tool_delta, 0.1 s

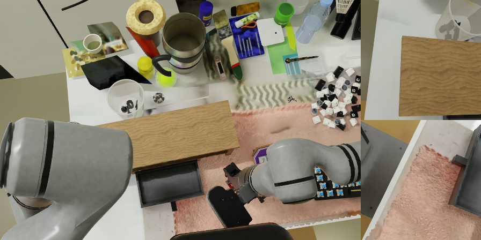R 117 888 101, -14 99 7, -56 -14 81, 16. L -144 847 113, 18 96 20, 95 -22 22, 0. Camera 989, 0 96 27, 100 0 0

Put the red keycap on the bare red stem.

R450485480500495463484 L461527532492493500500
